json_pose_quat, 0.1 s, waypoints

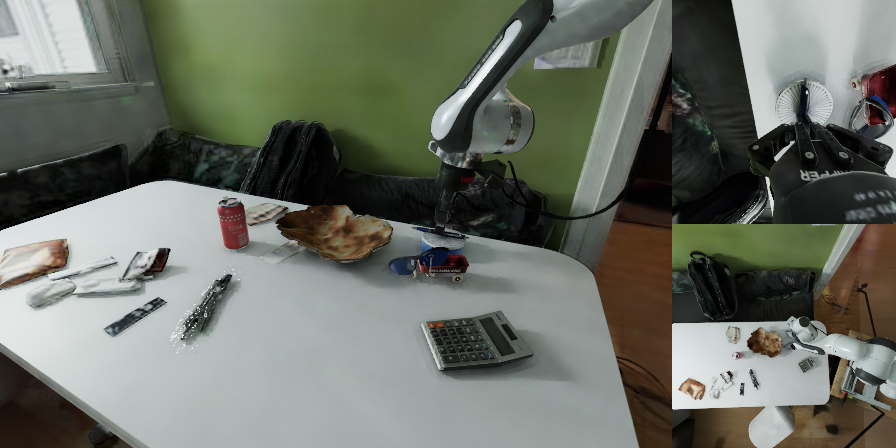R 652 -99 51, 13 5 -99, -36 93 0, 9. Camera 244 567 427, 70 -57 -43, -65 -76 -3
{"arm": {"position": [0.652, -0.099, 0.051], "rotation": [0.071, -0.183, 0.980, 0.014], "gripper": 0.009}}

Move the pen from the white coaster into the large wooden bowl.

{"arm": {"position": [0.660, -0.087, 0.097], "rotation": [0.069, -0.183, 0.981, 0.014], "gripper": 0.000}}
